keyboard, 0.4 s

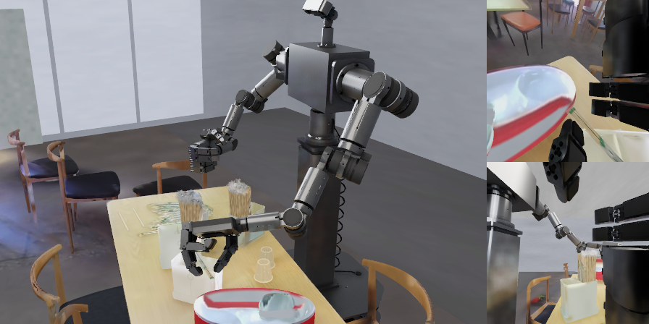R -99 650 1945, 77 -24 -59, 33 -64 69, 50, tips -107 -44 148, -126 -95 148, -105 -116 150, -51 -80 42, -35 -101 41. L -101 792 1246, 3 88 -47, -87 -21 -45, 41, tips -109 57 141, -117 98 143, -94 116 144, -47 83 41, -29 104 39. Camera 945, 0 34 94, 100 0 0

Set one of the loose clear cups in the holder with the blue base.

R> x2 L> d22 r51 w10 e3 l1 x2
